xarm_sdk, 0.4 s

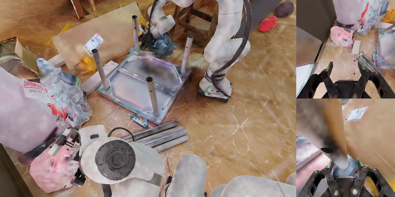R 619 -452 105, 65 51 -56, 60 -80 -3, 81. L 351 441 412, 50 0 -87, 0 -100 0, 85. Camera 100 490 1024, 22 -50 -84, -92 -40 0
right.set_servo_cartesian([619.1, -451.8, 104.5, -176.9, -55.9, 34.5])
right.set_gripper_position(800)
left.set_servo_cartesian([350.7, 440.5, 412.2, 179.8, -29.8, 0.4])
left.set_gripper_position(844)

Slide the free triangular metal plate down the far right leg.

right.set_servo_cartesian([623.2, -452.1, 78.8, -179.5, -56.2, 37.5])
right.set_gripper_position(401)
left.set_gripper_position(850)
